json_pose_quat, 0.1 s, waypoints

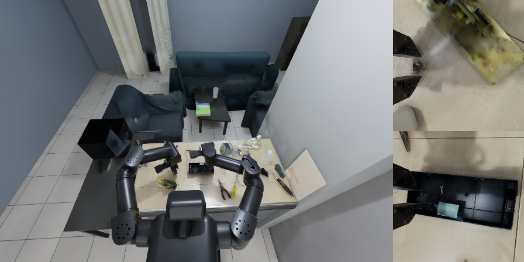R 504 -138 85, 4 -12 -99, 99 15 2, 20. L 469 144 21, 11 7 -99, 85 51 13, 29. Camera -90 -58 1208, 64 2 -77, 2 -100 -1
{"right": {"position": [0.504, -0.138, 0.085], "rotation": [0.052, 0.652, 0.756, -0.033], "gripper": 0.020}, "left": {"position": [0.469, 0.144, 0.021], "rotation": [0.030, 0.492, 0.868, 0.055], "gripper": 0.029}}

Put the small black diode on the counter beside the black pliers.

{"right": {"position": [0.504, -0.128, 0.065], "rotation": [0.049, 0.655, 0.754, -0.028]}, "left": {"position": [0.469, 0.144, 0.051], "rotation": [0.030, 0.489, 0.870, 0.056]}}
